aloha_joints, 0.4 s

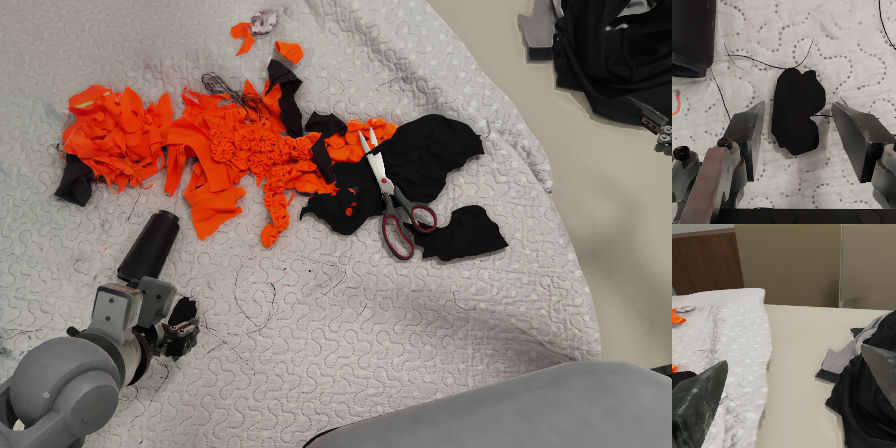R joints -81 62 86 111 23 -35 -63, 424 -450 214, 89 36 -27, 37 -93 -1, 88. L joints 160 4 -98 -137 -90 38 -28, 314 226 16, 37 -22 -91, -50 -87 0, 46. Camera 109 44 897, 31 -7 -95, -23 -97 0
[2.801, 0.063, -1.716, -2.394, -1.571, 0.660, -0.487, 0.52, -1.416, 1.087, 1.507, 1.944, 0.394, -0.606, -1.091, 1.00]

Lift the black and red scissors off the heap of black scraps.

[2.773, 0.039, -1.730, -2.415, -1.606, 0.692, -0.495, 0.54, -1.416, 1.087, 1.507, 1.944, 0.394, -0.606, -1.091, 1.00]
